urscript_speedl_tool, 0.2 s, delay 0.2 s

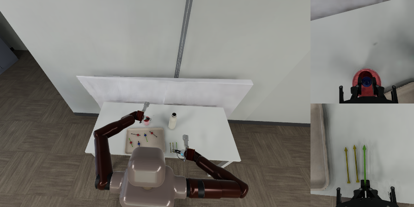R 208 1203 434, -22 88 42, 96 27 -8, 3. L -77 1136 740, 16 86 47, 95 0 -33, 23. Camera 1232, 1 77 63, 100 -1 0

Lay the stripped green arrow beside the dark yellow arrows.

speedl(in_tool([-0.009, 0.005, 0.012, 0.00, 0.00, 0.00]), a=5) # right
rq_move(255) # right
speedl(in_tool([-0.008, 0.003, 0.014, 0.00, 0.00, 0.00]), a=5) # left
rq_move(219) # left
